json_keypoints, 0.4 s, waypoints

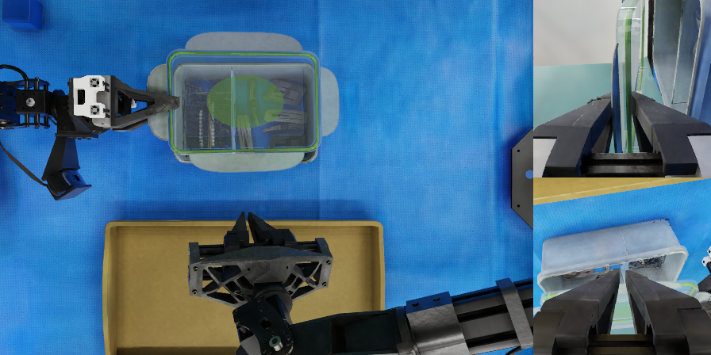R -57 11 131, 45 18 -88, 0 98 20, 0. L 94 110 111, 1 -100 -1, 2 1 -100, 8. Camera 3 0 699, 0 -2 -100, 0 -100 2
{"right": {"points": [-110.8, -10.8, 236.2, -57.3, 1.5, 129.0, -57.4, 21.1, 133.1]}, "left": {"points": [93.1, 229.5, 112.3, 94.2, 109.6, 97.4, 93.8, 109.4, 125.3]}}

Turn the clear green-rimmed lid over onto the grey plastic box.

{"right": {"points": [-110.8, -10.8, 236.3, -57.4, 1.5, 129.1, -57.4, 21.1, 133.2]}, "left": {"points": [91.8, 229.6, 110.2, 92.6, 109.7, 99.2, 92.3, 109.5, 119.2]}}
